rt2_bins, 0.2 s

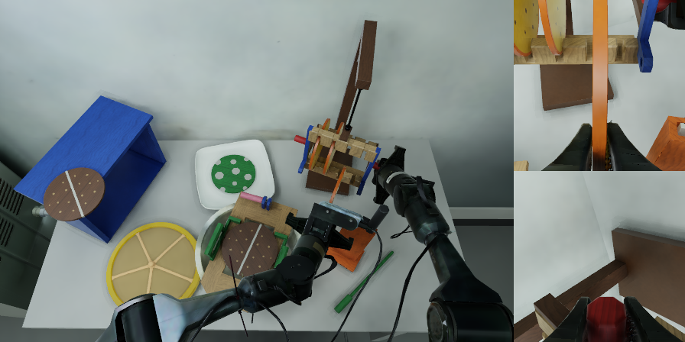R 458 -311 189, 74 -4 -68, -64 29 -71, 17. L 314 -151 226, 78 -38 -50, -43 -90 1, 6. Camera -2 -11 944, 51 2 -86, 0 -100 -2

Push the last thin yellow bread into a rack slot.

0 128 128 128 128 128 128 255 131 126 128 128 128 128 255
